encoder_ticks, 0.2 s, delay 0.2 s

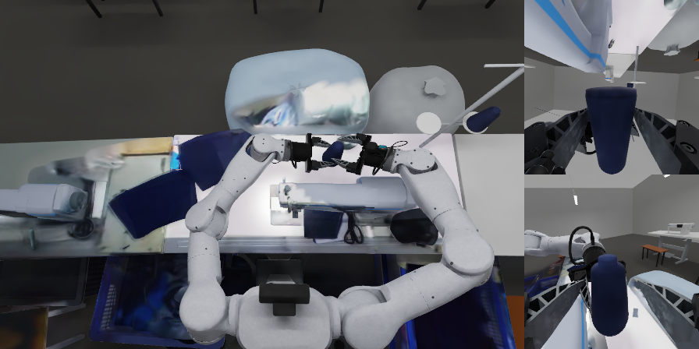R joints 24 -29 -53 -79 99 -14 58, 495 -191 362, 33 91 -26, 92 -37 -12, 77. L joints 31 -79 -28 -54 131 -6 58, 491 -181 321, -7 -99 -15, 100 -6 -8, 59. Camera 145 18 1352, 26 5 -97, 1 -100 -5
2322,1721,1448,1147,3176,1890,2708,77,2402,1154,1730,1429,3542,1979,2708,59

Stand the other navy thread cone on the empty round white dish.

2318,1715,1449,1146,3178,1889,2704,74,2402,1154,1730,1429,3542,1979,2708,47
